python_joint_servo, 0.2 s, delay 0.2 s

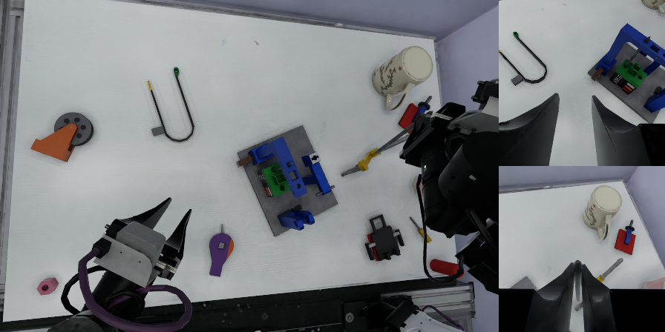R joints 34 97 104 -43 52 16, 418 -176 328, 86 -37 -36, -31 -93 21, 7. L joints -7 45 40 -8 22 -6, 285 204 249, 85 -48 -20, -45 -87 19, 32. Camera 297 199 700, 12 -23 -97, -2 -97 23
right.servo_j([0.597, 1.688, 1.816, -0.746, 0.906, 0.284])
right.gripper.move(0.007)
left.servo_j([-0.127, 0.778, 0.697, -0.145, 0.379, -0.111])
left.gripper.move(0.032)

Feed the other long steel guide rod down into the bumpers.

right.servo_j([0.719, 1.615, 1.770, -0.663, 0.873, 0.290])
right.gripper.move(0.000)
left.gripper.move(0.033)
